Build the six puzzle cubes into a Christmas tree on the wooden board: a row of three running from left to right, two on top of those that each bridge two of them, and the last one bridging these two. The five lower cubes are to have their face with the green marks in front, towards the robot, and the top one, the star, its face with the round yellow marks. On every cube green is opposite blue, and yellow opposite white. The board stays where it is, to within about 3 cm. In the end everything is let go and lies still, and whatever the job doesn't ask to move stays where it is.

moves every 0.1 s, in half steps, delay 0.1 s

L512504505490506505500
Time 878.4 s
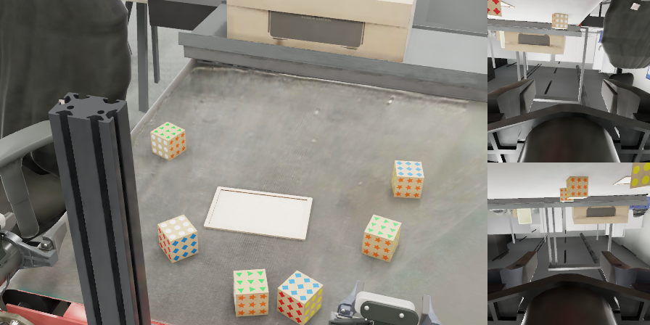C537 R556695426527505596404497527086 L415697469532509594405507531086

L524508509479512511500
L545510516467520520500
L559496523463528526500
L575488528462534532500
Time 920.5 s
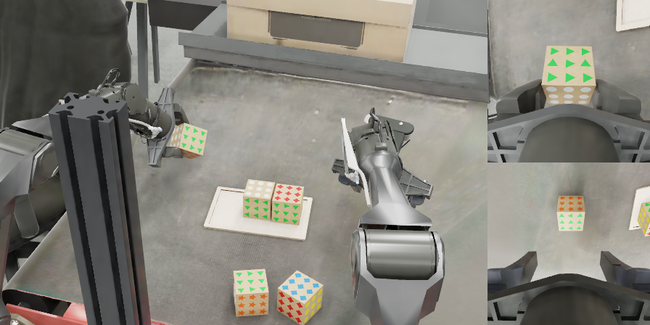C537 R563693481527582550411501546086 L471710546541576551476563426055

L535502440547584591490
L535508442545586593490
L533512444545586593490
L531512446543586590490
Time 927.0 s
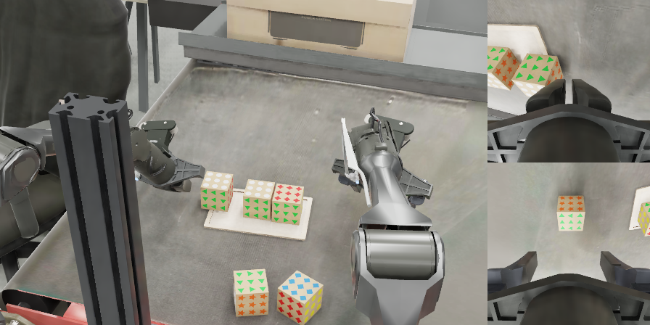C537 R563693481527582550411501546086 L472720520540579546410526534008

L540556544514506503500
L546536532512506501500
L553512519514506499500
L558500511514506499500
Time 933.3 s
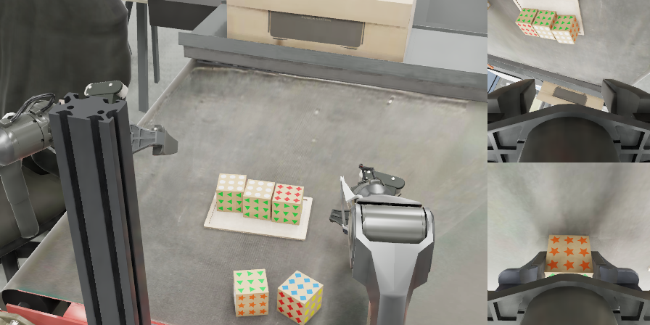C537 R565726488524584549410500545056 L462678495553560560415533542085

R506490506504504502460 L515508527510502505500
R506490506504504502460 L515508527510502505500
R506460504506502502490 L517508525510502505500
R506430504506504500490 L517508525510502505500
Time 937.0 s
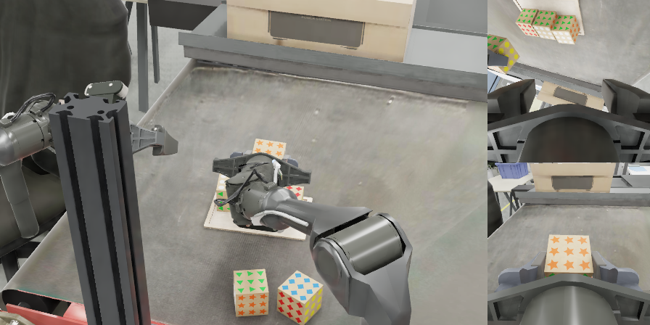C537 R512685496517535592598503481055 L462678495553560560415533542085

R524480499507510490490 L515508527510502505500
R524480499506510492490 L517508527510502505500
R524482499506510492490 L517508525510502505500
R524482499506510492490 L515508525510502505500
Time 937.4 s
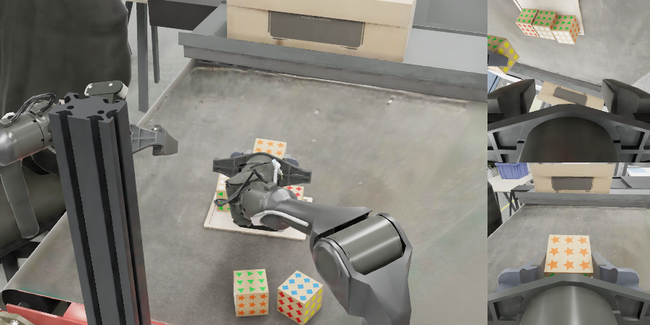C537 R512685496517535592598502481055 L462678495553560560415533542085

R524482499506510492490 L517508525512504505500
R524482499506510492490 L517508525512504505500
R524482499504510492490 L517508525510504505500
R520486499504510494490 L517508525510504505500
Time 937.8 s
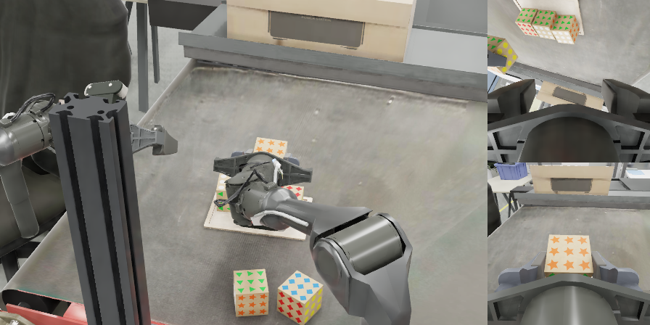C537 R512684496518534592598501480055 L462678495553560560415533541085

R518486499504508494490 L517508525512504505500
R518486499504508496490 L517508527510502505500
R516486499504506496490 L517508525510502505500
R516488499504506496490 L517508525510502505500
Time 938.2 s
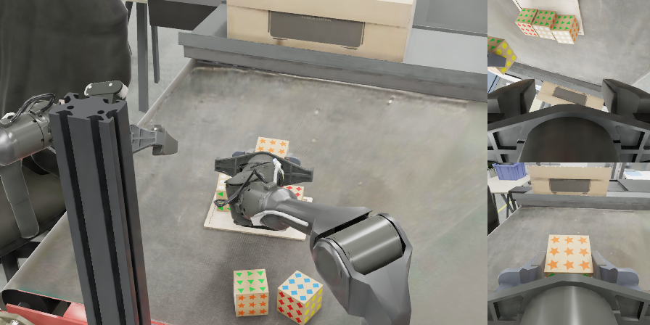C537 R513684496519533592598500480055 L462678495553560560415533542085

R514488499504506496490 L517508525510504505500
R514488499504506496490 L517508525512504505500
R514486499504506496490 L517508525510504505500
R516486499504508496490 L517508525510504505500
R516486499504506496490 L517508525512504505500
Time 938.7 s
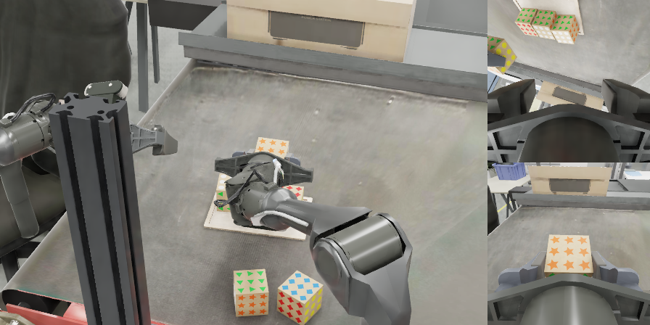C537 R513684496519533592598500480055 L462678495553560560415533541085

R516486499504506496490 L517508527510504505500
R516486499504506496490 L517508527510502505500
R515500517498506498490 L515506527512502505500
R518512533490506499490 L515506527510502505500
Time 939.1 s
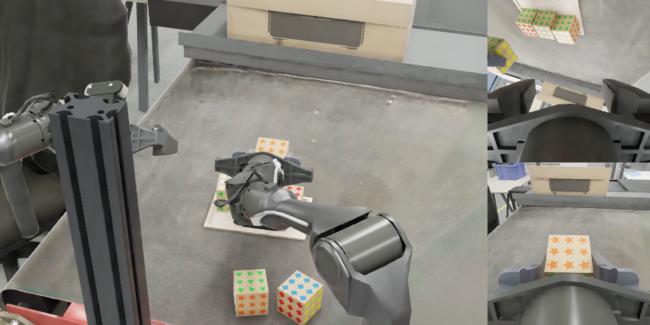C537 R513684496519533592598500480055 L462678495553560560415533542085

R515530551484504503490 L515506525510502505500
R515546561478502505490 L515506525512502505500
R511554565478500507490 L515506525512502503500
R509552567480496509490 L517506525512504503500
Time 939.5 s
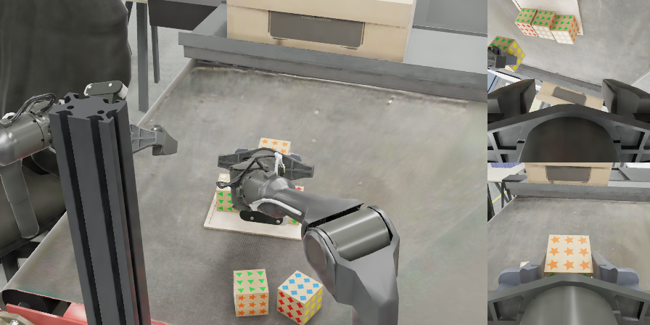C537 R514690504520542589598499478055 L462678495553560560415533541085

R507546562483496511490 L517506525510504505500
R503540556487494511490 L517508525512504505500
R502534538493496510490 L517508527512504505500
R501532524498496508490 L517508527510504505500
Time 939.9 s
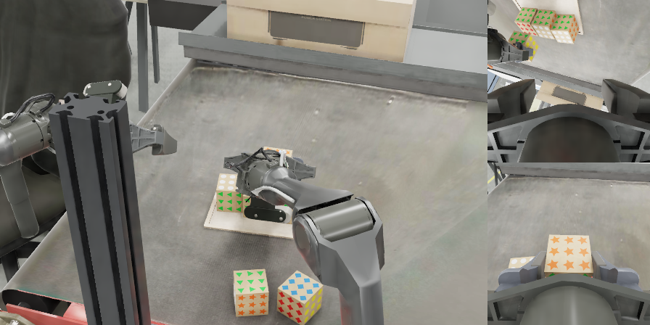C537 R516701513518553583598499479055 L462678495553560560415533541085

R497520514502498508490 L517508527510504505500
R498512508504498506490 L517508527510502505500
R500500504504500506490 L517508527510502505500
R500492504504500506490 L517508527510502505500
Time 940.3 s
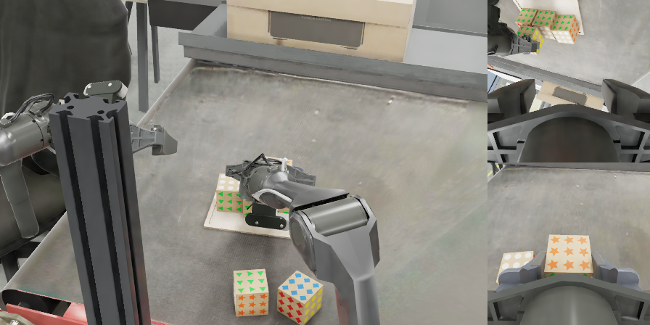C537 R516708515517554582598500479055 L462678495553560560415533542085

R500486502504500506514 L517508527510502505500
R500482502504500504512 L517508527512504505500
R502482502504500504509 L517508527512504505500
R502482502504500504500 L517508527510504505500
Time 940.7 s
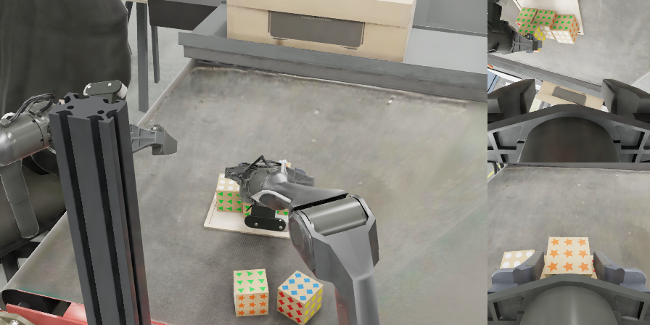C537 R516709515517554582598500480066 L462678495553560560415533541085

R502482502504500504500 L517508527512502505500
R502482502504500506500 L517508527512502505500
R499460486504500506500 L532524510510514509500
R494436470506500506500 L544538494511524515500
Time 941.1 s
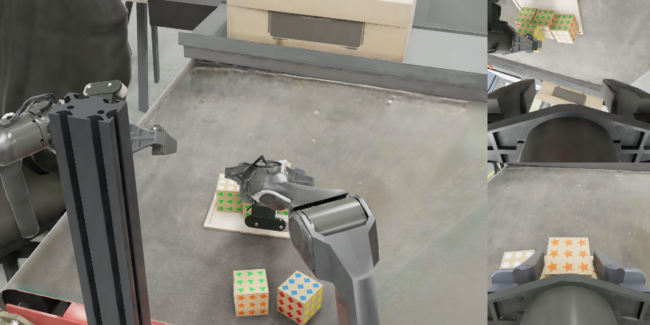C537 R516708515517554582598500480066 L462678495553560560415533542085

R494424458505500510500 L570564464513546527500
R495424450503504514500 L587584442512560531500
R515430453502514534520 L600600427514572535500
R534434456499524552520 L606614419516576537500
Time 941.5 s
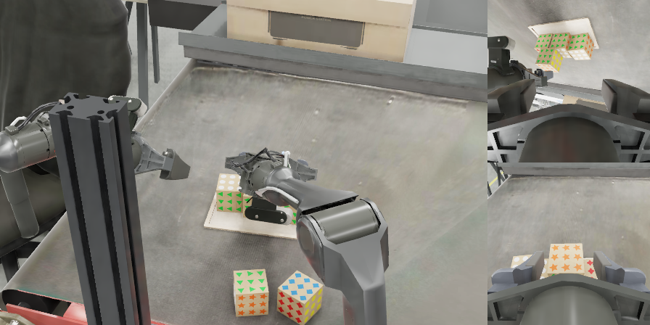C537 R516698510516553583598505479071 L470685485560565547425523562085

R558426459502534576510 L607618415518578537500
R578418462505544592500 L607616413518578533500
R588410465511548603500 L603612415519576529500
R588406467516548607500 L598608419519574525500
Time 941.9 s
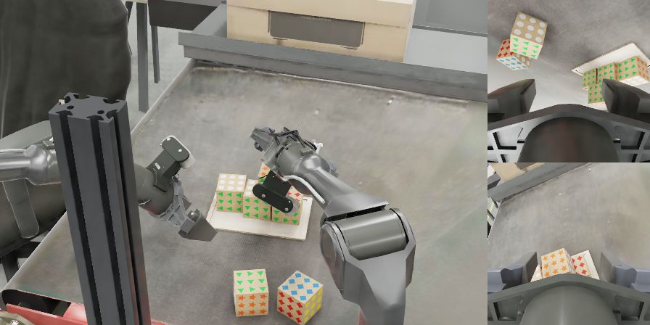C537 R527687503514559579582538457085 L484700467563574522457509590085

R584404468523546603500 L581590436517560517500
R580402472527546600500 L569570454515546511500
R561414481528538584500 L547546480512526507500
R547428490526530567500 L532532500510512503500
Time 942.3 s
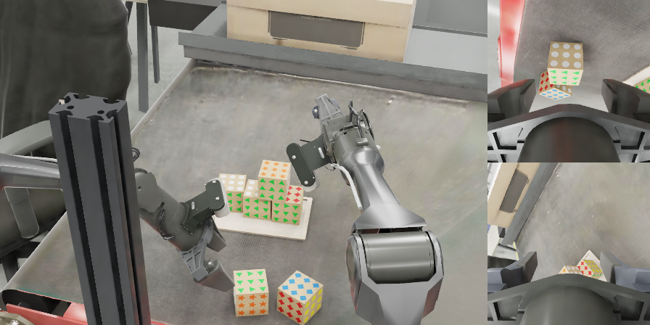C537 R544676495509561579537572441085 L494711454560580505488502599085

R520446505524516545500 L522524509508504502500
R503458512521508529500 L517524511506502502500
R493464518519502519500 L517524511506502502500
R493466520517502515500 L515526511506502502500
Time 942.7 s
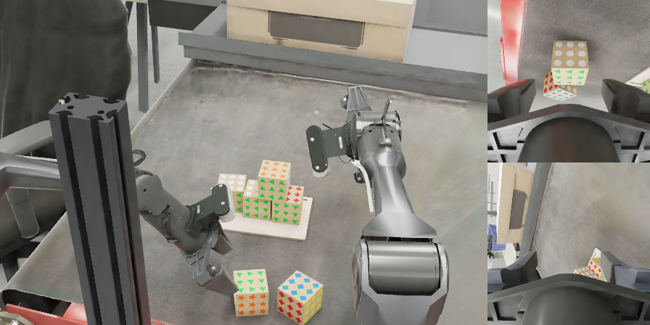C537 R549672493506560580517578440085 L496712454561579504491501600085

R493466520517502513500 L515526511506502502500
R493464520519502513500 L515526511506502502500
R493464522519502513500 L515526511506502502500
R493464522519502513500 L515524511506502502500
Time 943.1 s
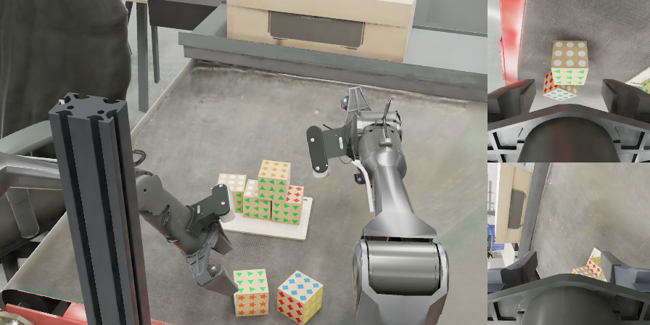C537 R549672492506560579517578440085 L496712454561579504491501600085

R493464522519502513500 L515526511506502502500
R493464522519502513500 L515526511
R493464522519502513500 L515526511
R493464522519502513500 L515526511
R493464522519502513500 L515524511
R493464522519502513500 L512520509
R493466520519502513500 L508510506
R495472518516502509500 L506504504
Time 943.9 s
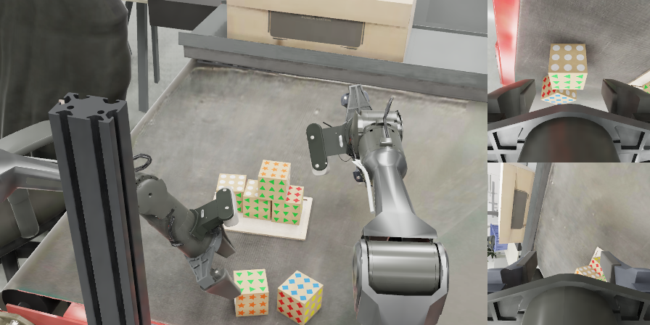C537 R549671493505558581515580442085 L497714454560580505491500600085

R497480512510502505500 L506504504
R500486508508500502500 L506504504
R500488508508500502500 L506504504
R500490508506500502500 L504506504
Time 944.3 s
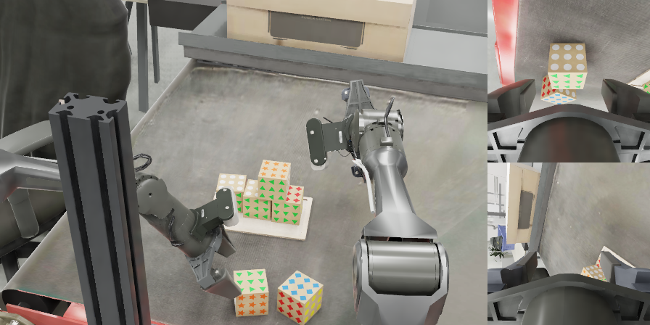C537 R549669494504556583513582444085 L497714454560580505491500600085

R498490508506500502500 L504506504
R498492506506500502500 L504504502
R498492506506500502500 L502504502
R498492506506500502500 L502504502
R498490506506500502500 L502504502
R498492508506500502500 L506520502
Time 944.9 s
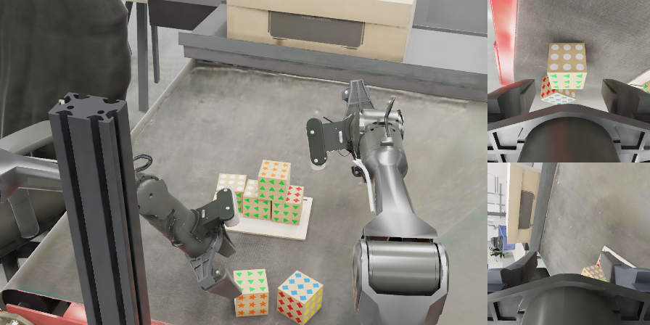C537 R549669494504556583513582444085 L497715455560580505492500600085

R500492506 L510538501500502502500
R500494504 L512548499
R500494504 L512554497
R500494504 L514548497
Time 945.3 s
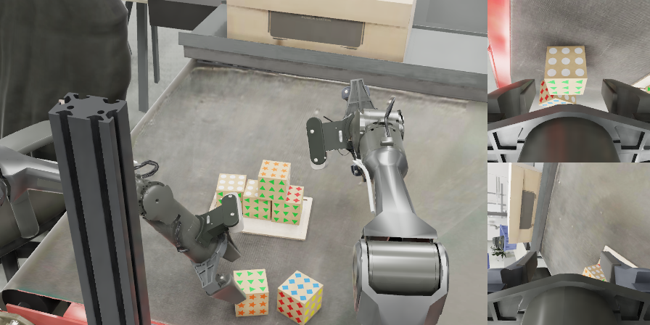C537 R548669494504555583513582445085 L499719455560580505493499600085

R500494504 L516540497498500500500
R500494504 L516534499
R500494504 L516530499
R500494504 L510520499500502502460
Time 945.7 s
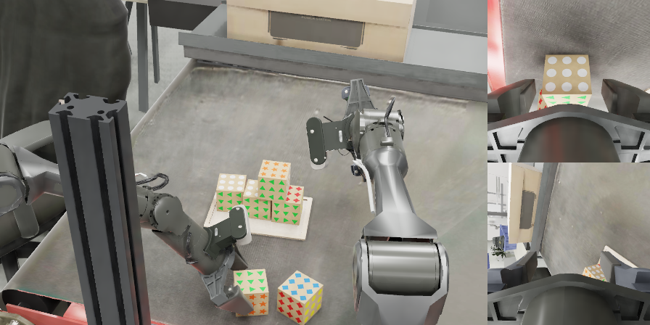C537 R548669494504555583513582445085 L502725455560580505492500600085

R500494504 L504510496500502500460
R500496504 L502500498500502500460
L502496498500500500460
L500496498500500500460
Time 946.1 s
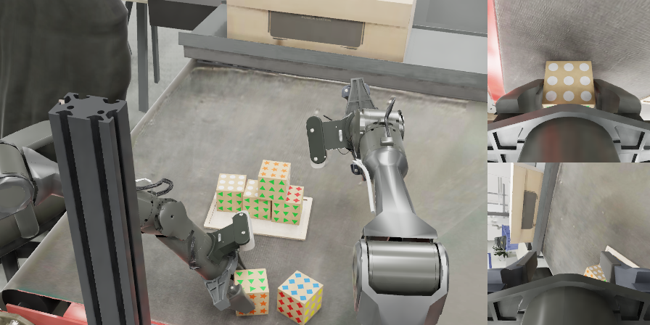C537 R548668495504554584512583446085 L503728455560580504493500600055

L500496498500500500460
L500468498500502498490
L500438498
L497404510510506495490
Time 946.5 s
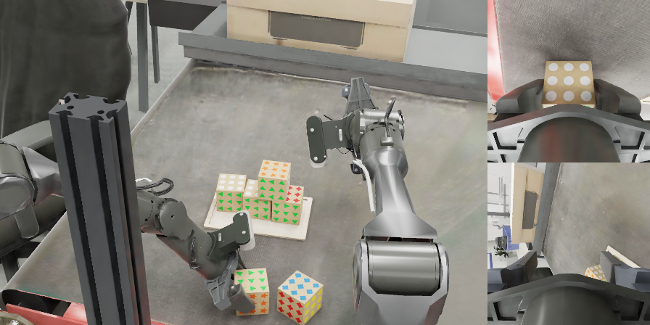C537 R548668495503554584512583446085 L503727455559580504493500600055

L495380522520510491490
L488362545545518490490
L482352567563524489490
L477366589584534500490
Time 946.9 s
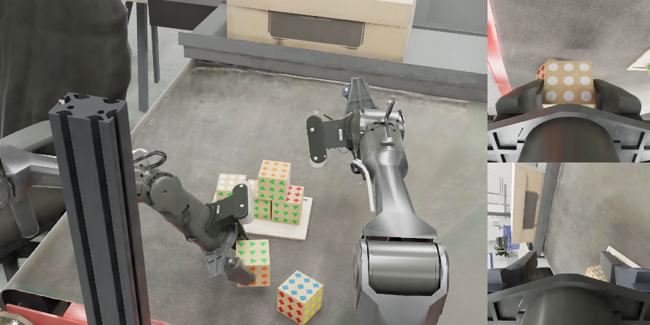C537 R548668495503553584512584447085 L503710459563577510501487599055

L476382605597542513490
L474418613602546531490
L472444617604544544490
L470464619599544555490
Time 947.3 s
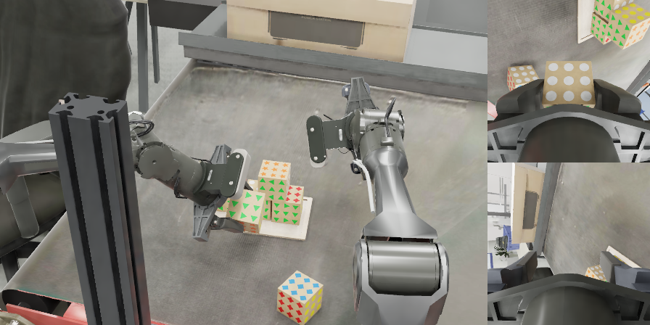C537 R548668495503554584512584446085 L500694474561573530528444578055

L472478621595542563490
L468486622590540573490
L466486620588538577490
L464490620584536583490
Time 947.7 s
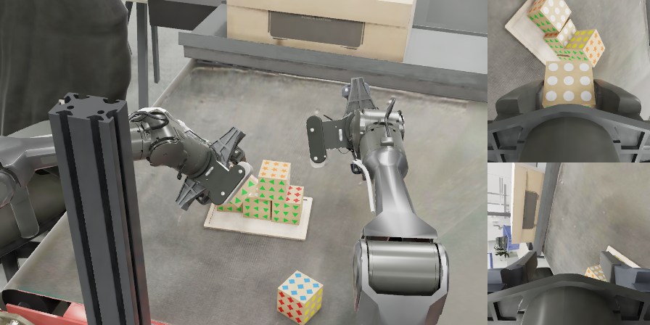C537 R548668495503554584512584446085 L496693492546573551567434534055

L464492620579534588490
L462502618573532592490
L460508616567530594490
L463506596554522579490
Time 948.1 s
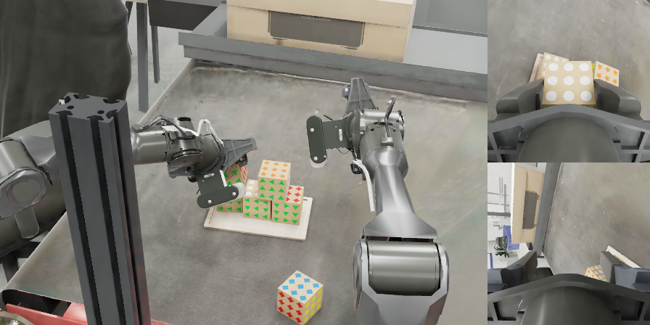C537 R548668495503554584512584446085 L493698510528568568594467495055

L466500576543516564490
L471482551530506540490
L474468533521502523490
L475460523517498511490
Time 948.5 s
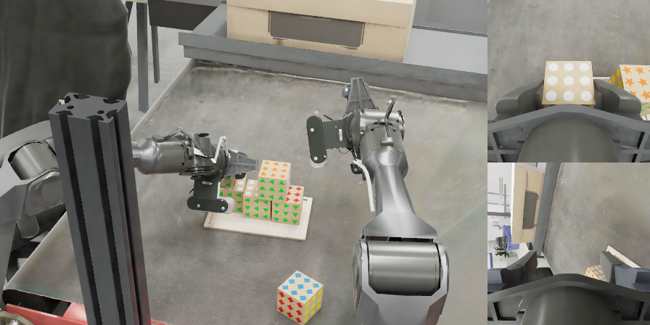C537 R548668495503554584512584446085 L491704519517564575598498480055

L475456521516496509490
L475458519516496507490
L475458519516496507490
L473460519514494507490
L473460519514494507490
L473460519516496507490
L473460519514496507490
L473462519514494507490
L473462519514496507490
L475462517514496507490
L475462517514496507490
L475462517514496507490
L475462517514496507490
L475460517514496507490
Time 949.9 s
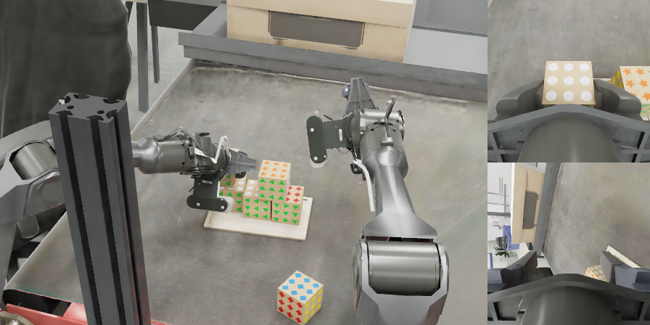C537 R548668495503554584512584446085 L491704519517563576598499479055

L477464515514496507490
L481468511510496505490
L485470509508498502490
L488472507508498500490
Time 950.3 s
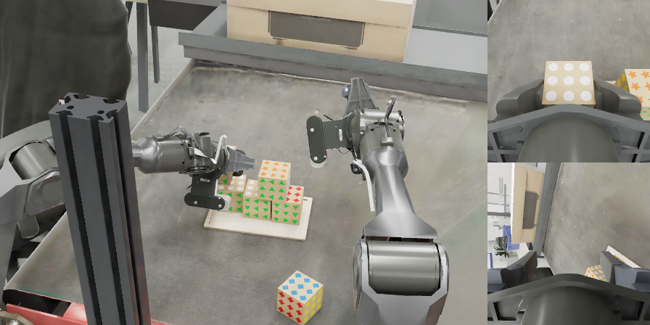C537 R548668495503554584512584446085 L490703520515562577598502479055

L488472507508498500490
L490472505508498500490
L490474505508498500490
L490474507508498500490
L490474505508498500490
L490474505508498500490
L490474505508498500490
L490474505508498500490
L490474505506498500490
L490480503
L490484503
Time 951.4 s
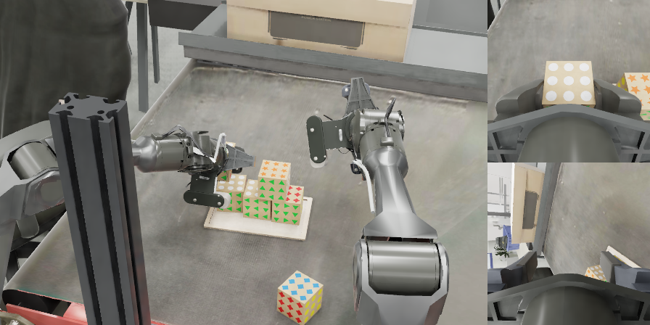C537 R548668495503554584512584446086 L490701521515560578598502480055

L492486504
L492486504
L490486503
L492484504
L492486504
L492486504
L492484504
L492486504
L508482504
L526480505
L534484504504500500490
L538500500500500500490
